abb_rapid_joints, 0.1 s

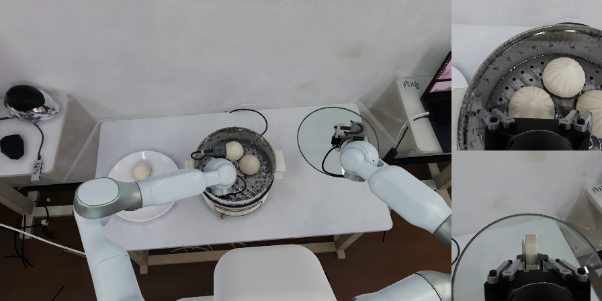R joints 42 19 -82 104 125 -19 50, 607 -405 309, 69 -18 -71, -25 -97 0, 20. L joints -25 -68 79 -89 -141 5 -62, 593 24 164, 51 1 -86, 2 -100 -1, 90. Camera 0 18 1390, 47 -2 -88, -8 -100 -2
T_ROB_R: MoveAbsJ [41.7,19.2,-82.4,104.2,125.3,-19.4,50.1], vmax, fine, tool0;
T_ROB_R: g_MoveTo 20.5;
T_ROB_L: MoveAbsJ [-24.7,-68.2,79.5,-89.1,-140.6,4.8,-62.1], vmax, fine, tool0;
T_ROB_L: g_MoveTo 89.6;

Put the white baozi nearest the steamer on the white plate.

T_ROB_R: g_MoveTo 0.0;
T_ROB_L: MoveAbsJ [-23.9,-68.3,78.9,-88.4,-140.5,4.8,-62.0], vmax, fine, tool0;
T_ROB_L: g_MoveTo 81.3;
